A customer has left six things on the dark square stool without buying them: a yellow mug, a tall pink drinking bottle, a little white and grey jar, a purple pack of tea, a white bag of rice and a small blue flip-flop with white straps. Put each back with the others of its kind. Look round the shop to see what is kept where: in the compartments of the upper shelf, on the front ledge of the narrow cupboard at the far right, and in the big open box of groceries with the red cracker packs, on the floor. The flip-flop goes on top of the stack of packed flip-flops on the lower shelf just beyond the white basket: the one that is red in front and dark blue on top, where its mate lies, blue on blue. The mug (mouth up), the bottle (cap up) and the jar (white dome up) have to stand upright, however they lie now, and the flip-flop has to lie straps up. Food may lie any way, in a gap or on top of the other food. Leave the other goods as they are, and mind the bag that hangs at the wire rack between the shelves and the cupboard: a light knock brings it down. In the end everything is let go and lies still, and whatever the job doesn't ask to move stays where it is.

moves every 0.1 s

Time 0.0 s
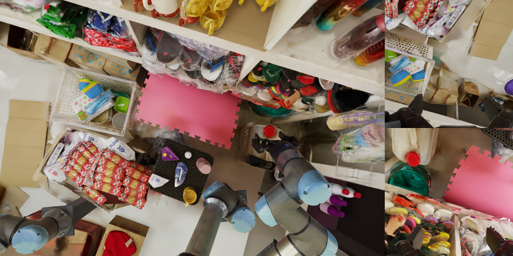C585 R578700260497588548400501493087 L307699237496587550401502489087

L504503500499499499500
L509506499498499498500
L520514497495497495500
L528520495493496493500
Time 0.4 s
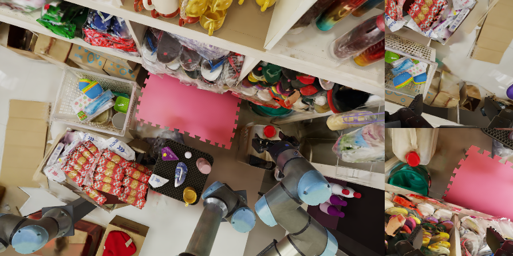C585 R578700260497588548400501493087 L311702237498589546401505487087

L543530493489493491500
L552536492487492490500
L562542491485491491500
L564543491485490492500
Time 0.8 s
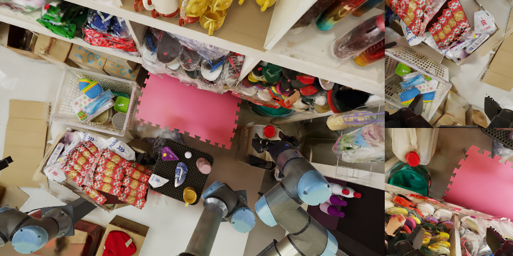C585 R578700260497588548400501493087 L330715234505595532404513475087

L567544491486490495500
L567543490487489496500
L567543489488489498500
L567542489489489499500
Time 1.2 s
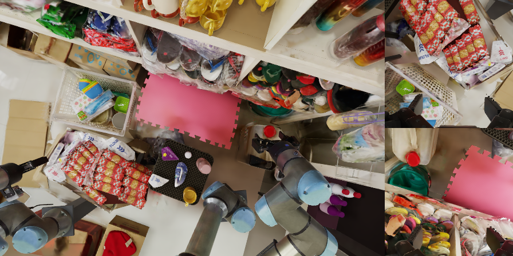C585 R578700260497588548400501493087 L354730230506598517409512460087

L567541488491490500500
L568540487492490501500
L568539485494489502500
L568539484495489502500
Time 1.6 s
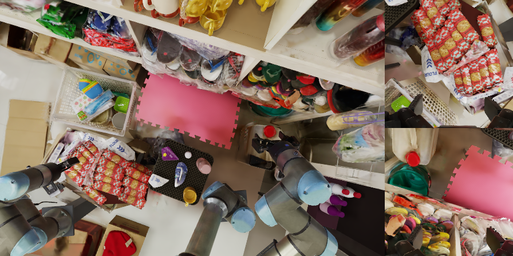C585 R578700260497588548400501493087 L378744225503600509415507448087

L568538482496489502500
L567538482496489502500
L567537480497488501500
L568536479498488501500
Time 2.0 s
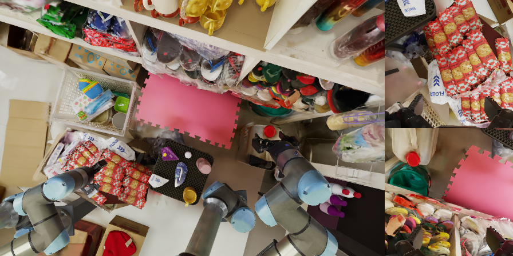C585 R578700260497588548400501493087 L402758219500600505423503436087

L568536477499488501500
L567537476498488501500
L566538476499487500500
L566538476499486499500
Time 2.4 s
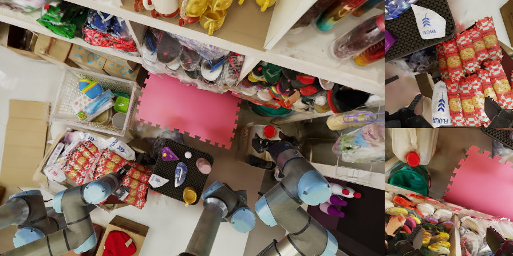C585 R578700260497588548400501493087 L426771210499600503434501425087

L565539475499485499500
L563539475498485499500
L557537476498486500500
L551535479499488500500
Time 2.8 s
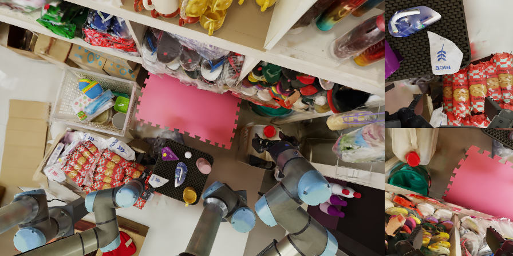C585 R578700260497588548400501493087 L448784202499600501449500414087

L540528483499490499500
L533524487499491499500
L522516491499494499500
L515511494500496500500
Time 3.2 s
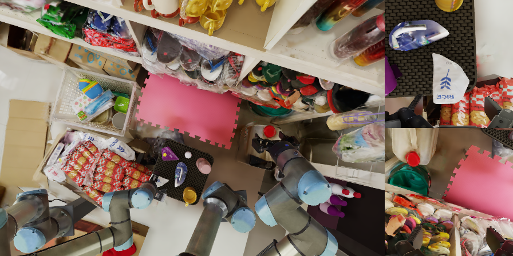C585 R578700260497588548400501493087 L459792197500600500458500409087

L506505497
L503502499
hold
hold
L501504500
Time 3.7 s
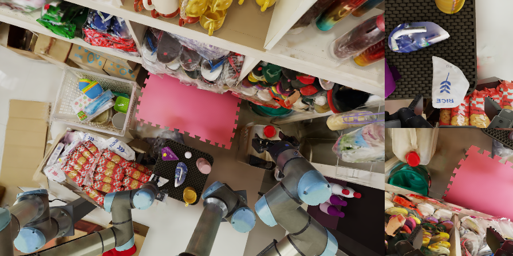C585 R578700260497588548400501493087 L460793197500600500459500409087

L501508500
L501519500
L500527500
L500532500
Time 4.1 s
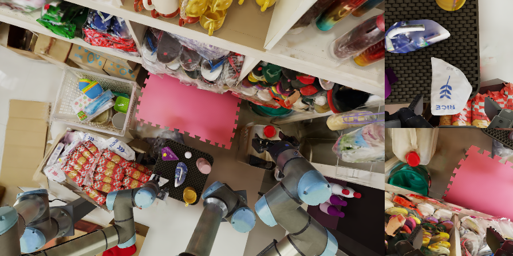C585 R578700260497588548400501493087 L461800197500600500459500409087

L500531500
L499529500
L499527500
L499522500
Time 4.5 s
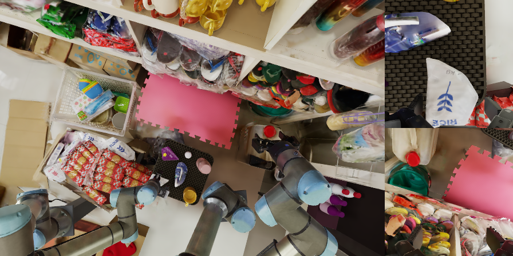C585 R578700260497588548400501493087 L461810197500600500459500409087

L500520500
L499515500
L499513500
L499508500
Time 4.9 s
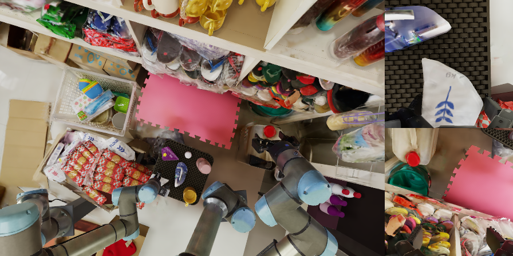C585 R578700260497588548400501493087 L461815197500600500459500409087

L499506500
L499503500500499500460
L499502500500499500460
L500501500500500500460
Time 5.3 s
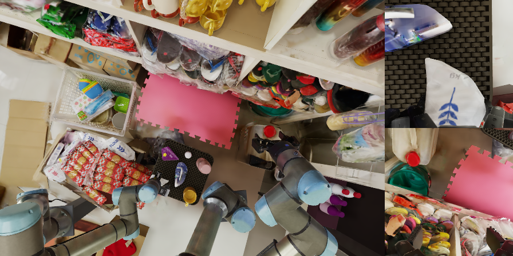C585 R578700260497588548400501493087 L461816197500600501459501409070

L499501500499500500460
L499501500499500501460
L499501499499500501460
L499501499500500501460
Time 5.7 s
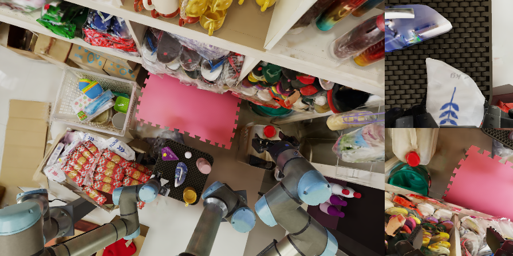C585 R578700260497588548400501493087 L461816197500600500459500409066

L499501499500500500460
L499501500
L499501500
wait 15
L499498499
L499494499
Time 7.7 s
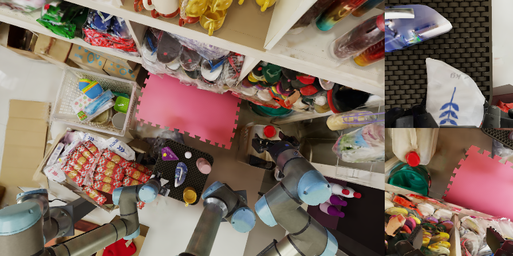C585 R578700260497588548400501493087 L461816197500600500459500409065

L498484500
L500475500
L497465503500501500490
L493461505500501501490
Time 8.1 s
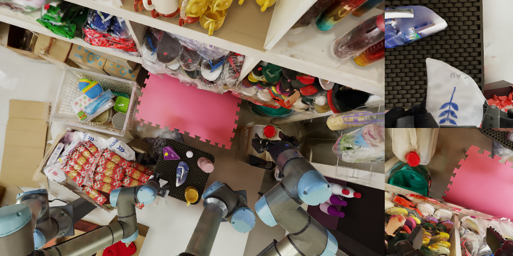C585 R578700260497588548400501493087 L459808197499600500459499409064

L481463512499503503490
L473470516499504504490
L459479524499505504490
L452484528499505504490
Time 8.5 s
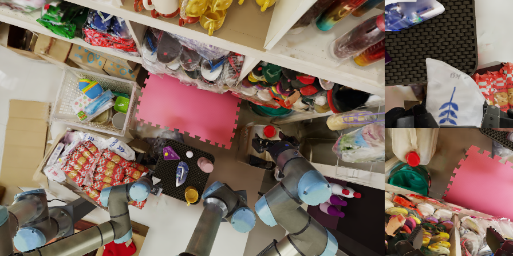C585 R578700260497588548400501493087 L448798203494600499454496411064

L441485534499504503490
L438483535499503503490
L433482535500502501490
L434483535
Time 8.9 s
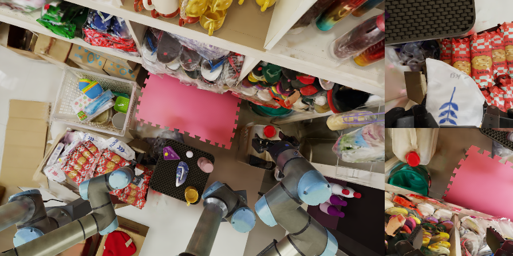C585 R578700260497588548400501493087 L426793216490600498451493413064

L432485533502500498490
L432486532503499497490
L430488529504498496490
L430489528504497496490
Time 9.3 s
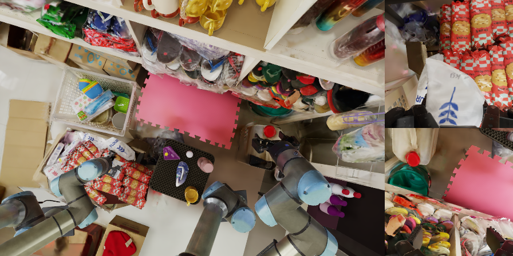C585 R578700260497588548400501493087 L401788227493600501452498412064

L428493525504496496490
L427495524505495496490
L426499521505494496490
L426501519506493496490
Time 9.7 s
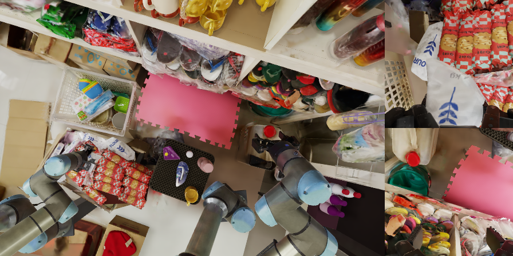C585 R578700260497588548400501493087 L374787235498600506458505409064

L426506517506491497490
L426508516506490498490
L427516515504489498490
L428521515502488498490
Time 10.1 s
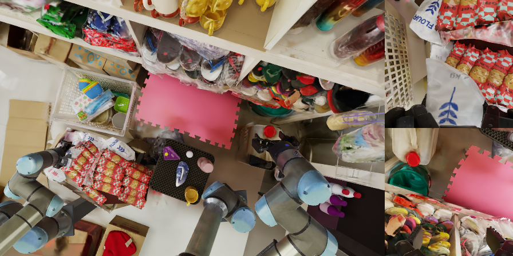C585 R578700260497588548400501493087 L348792241499599512470511405064

L434532514499487499490
L439539515496487499490
L452545512494489499490
L461545512494490499490
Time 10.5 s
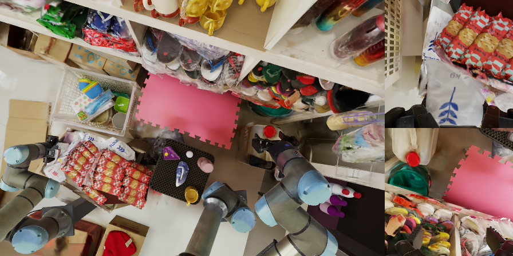C585 R578700260497588548400501493087 L327806245499600507485507401064

L475539508494493499490
L481533507495494499490
L490522504496497499490
L493515503498497499490
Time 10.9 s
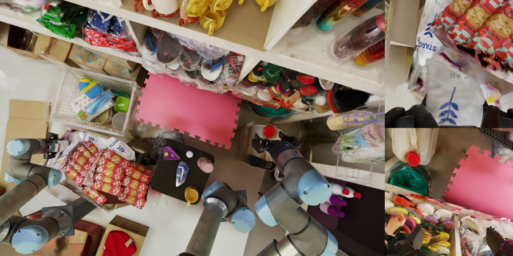C585 R578700260497588548400501493087 L321817247500600500491500400064

L497506502
L499502502
L501499502
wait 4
L500504500
L500510500
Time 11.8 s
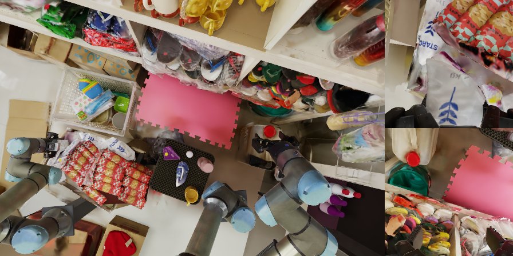C585 R578700260497588548400501493087 L320819248500600500492500400064

L500520500
L499526500
L499527499
L499525499
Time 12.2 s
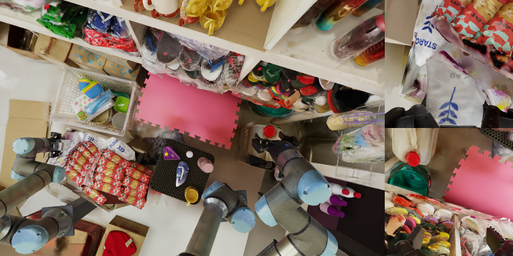C585 R578700260497588548400501493087 L320827248500600500492500400064

L499520499
L499516499
L499510499
L499507499
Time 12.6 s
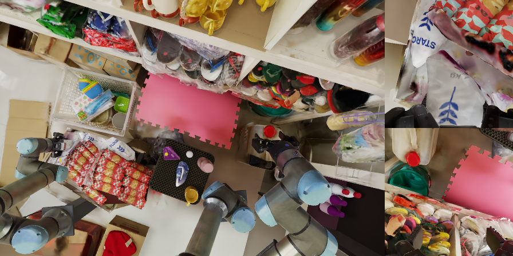C585 R578700260497588548400501493087 L320832248501600501492501400064

L499505499499500501523
L499503498499500501523
L499502498499500501523
L499501498500500500520
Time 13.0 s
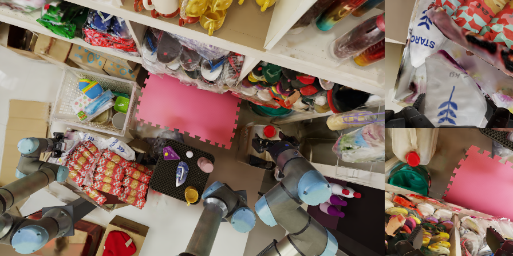C585 R578700260497588548400501493087 L320833248500600500492500400083

L499501499500500500507
hold
hold
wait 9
R498502499499501500500 L500497500
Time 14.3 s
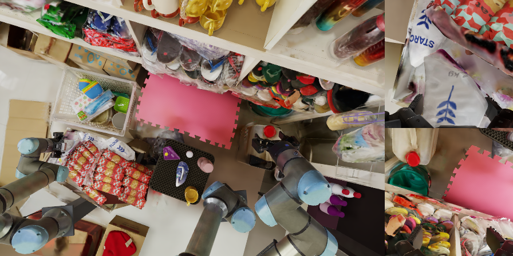C585 R578700259497588548400501493087 L320833248500600500492500400087

R496503497498503500500 L500494500
R490508494497507500500 L500486500
R487511491495510499500 L500481500
R477516485494513499500 L500472500
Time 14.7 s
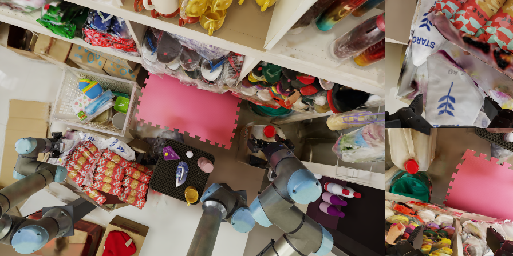C585 R574703257502590544400501502087 L320828247500600500492500400087

R471518482493515498500 L500467500
R462524477495517498500 L500463501
R457525475496518497500 L500464501
R454528471497518497500 L500473501
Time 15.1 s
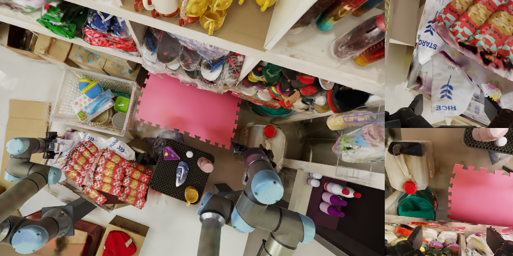C585 R561711249513592536403505523087 L320816247500600500492500400087

R453529470498517496500 L501481501
R454533469500515496500 L501492501
R455535468502513495500 L501496501
R457537468503512495500
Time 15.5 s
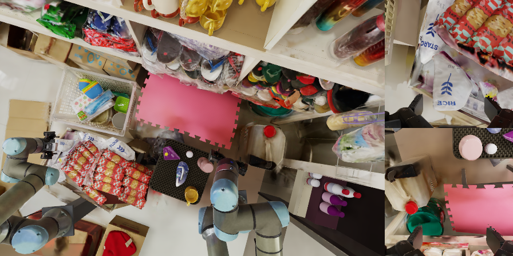C585 R544723238524591533409509541087 L320813247500600500492500400087

R458539467504512494500
R462543468507511493500
R464545468509510492500
R468548469512508492500
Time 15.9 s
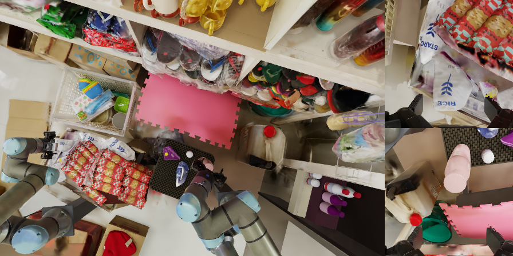C585 R531738226537585537417513554087 L320813247500600500492500400087

R469549470513507492500
R475551471516506492500
R478552472518505492500
R485548476518504493500
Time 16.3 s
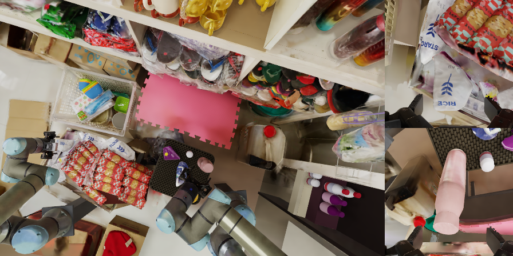C585 R522756216548573550422509562087 L320813248500600500492500400087

R488544480517502494500
R494535485515501496500
R496529488513500497500
R499518493509500498500
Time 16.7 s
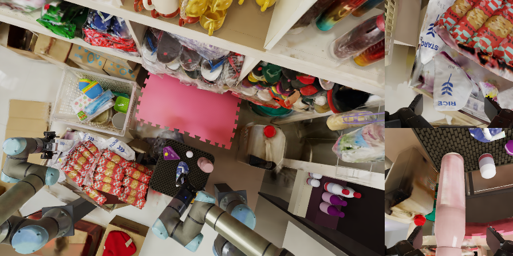C585 R519769211552560561423502564087 L320813248500600500492500400087

R499513495506500499500
R500506497
R500503499
hold
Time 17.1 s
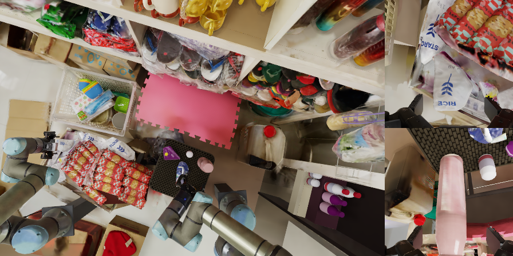C585 R519771210552557563423500564087 L320813248500600500492500400087

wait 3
R502502502
R504504505
R510509511
R513512516
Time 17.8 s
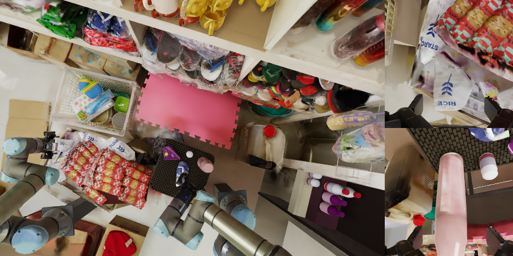C585 R521773212552557563423499564087 L320813248500600500492500400087

R516515518
R516515518
R515515516
R513513515
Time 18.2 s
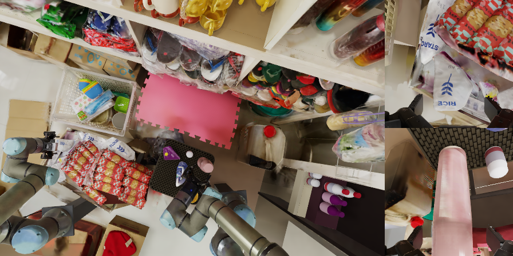C585 R526778218552557563423499564087 L320813248500600500492500400087

R510511512
R509510511
R507508509
R506507508
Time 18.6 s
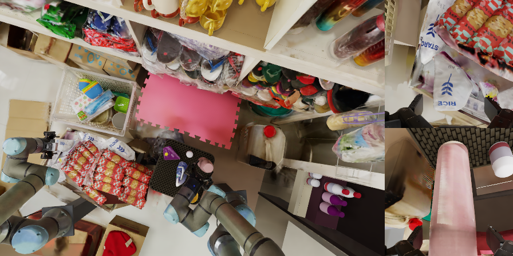C585 R530782222552557563423499564087 L320813248500600500492500400087

R504505505
R504504504
R503502503
R502502503
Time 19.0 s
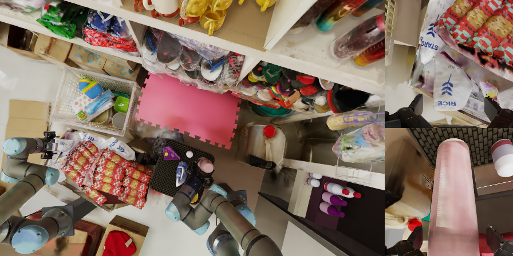C585 R531783224552557563423500564087 L320813248500600500492500400087

R501501501500500500460
R500501500500500500460
R500500500500500500460
R500499500500500500460
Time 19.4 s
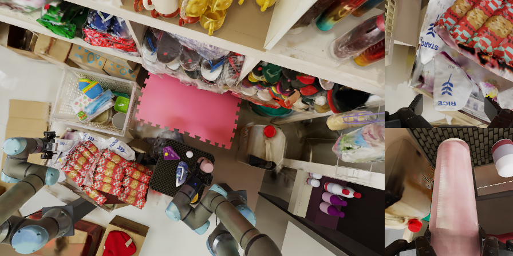C585 R531783224552557563423500564055 L320813248500600500492500400087

R500499500500500500460
R500500500500500500460
R499500500500500500460
R499500500500500500460
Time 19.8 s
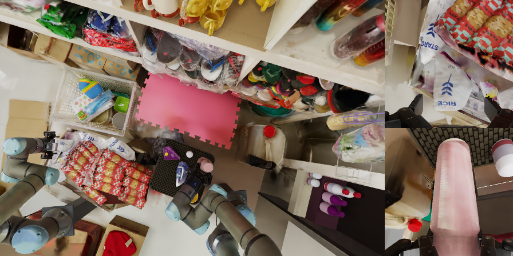C585 R531783224552557563423500564051 L320813248500600500492500400087

hold
hold
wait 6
R500497500
R500494500
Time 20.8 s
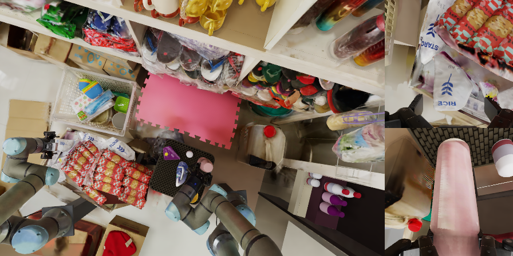C585 R531783224553557563423500564051 L320813248500600500492500400087

R500484501
R500477501
R500464504
R500458506499500500490
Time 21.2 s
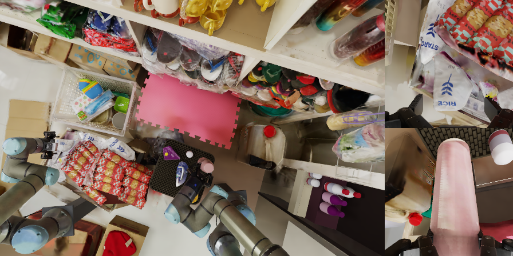C585 R531773224552557563423500564051 L320813248500600500492500400087

R502446514498501499490
R505441519497501499490
R511434528496502499490
R515434532495502500490
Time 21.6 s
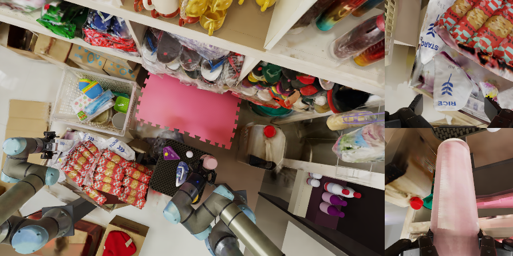C585 R533752232554559560424503565051 L320813248500600500492500400087

R520432535495503501490
R522433533495503501490
R525432531496503502490
R526432530497502503490
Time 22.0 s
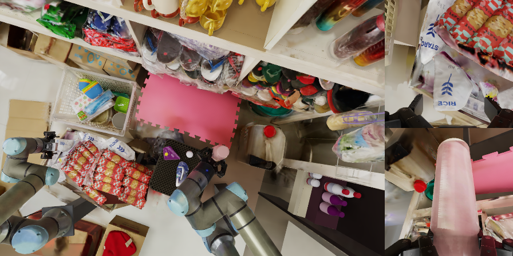C585 R541728244555564554426506567051 L320813248500600500492500400087

R527432528498501504490
R528431527499501504490
R528431526499501504490
R528432527500500504490
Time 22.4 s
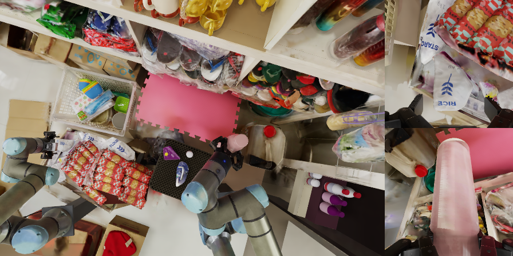C585 R551703253552567553427503568051 L320813248500600500492500400087

R528433527501499504490
R528433528502498504490
R527432530502497503490
R527433533502496502490
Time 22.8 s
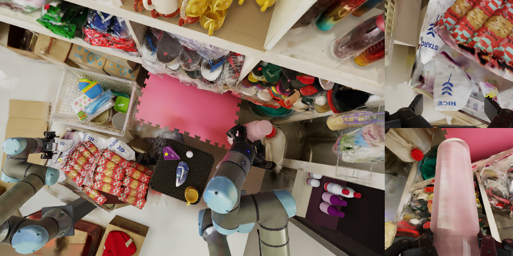C585 R560678263547568556425498566051 L320813248500600500492500400087

R527435535503495501490
R527436536503495501490
R527438539503493501490
R528439541503493500490
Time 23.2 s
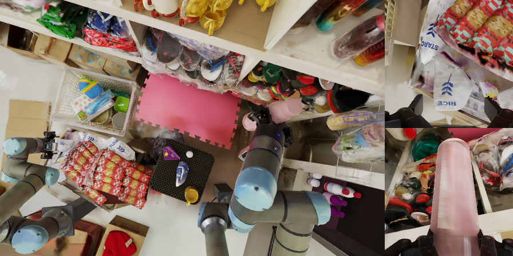C585 R570655277542566562420494560051 L320813248500600500492500400087

R530442544503491498490
R530443546503491497490
R532447548503490496490
R533450549503490496490
